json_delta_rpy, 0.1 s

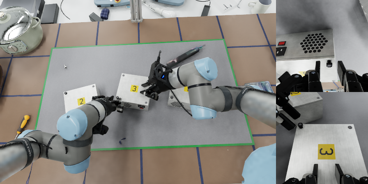R 515 -25 96, 14 66 -74, 98 -20 0, 32. L 465 99 107, 55 -25 -79, 37 93 -4, 32. Camera 180 -21 815, 41 3 -91, -3 -100 -4

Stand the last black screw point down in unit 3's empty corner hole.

{"right": {"position": {"x": -0.3, "y": 0.7, "z": 5.8}}, "left": {"position": {"x": -2.0, "y": 0.6, "z": 3.5}}}
